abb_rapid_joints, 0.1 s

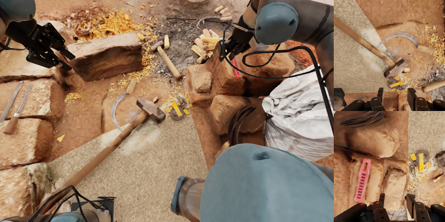R joints 66 -91 95 -102 -84 -32, 538 -310 398, 15 4 -99, -15 99 2, 40. L joints 89 -91 89 -87 -118 94, 478 250 450, -4 -47 -88, 100 -7 0, 43. Camera 87 4 844, 45 -11 -89, -10 -99 7
T_ROB_R: MoveAbsJ [66.4,-90.9,95.1,-101.6,-84.4,-31.7], vmax, fine, tool0;
T_ROB_R: g_MoveTo 40.0;
T_ROB_L: MoveAbsJ [89.4,-90.5,89.2,-86.5,-118.1,94.0], vmax, fine, tool0;
T_ROB_L: g_MoveTo 42.6;

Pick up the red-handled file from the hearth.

T_ROB_R: MoveAbsJ [58.8,-93.0,99.5,-103.7,-86.4,-26.7], vmax, fine, tool0;
T_ROB_R: g_MoveTo 40.1;
T_ROB_L: g_MoveTo 42.8;
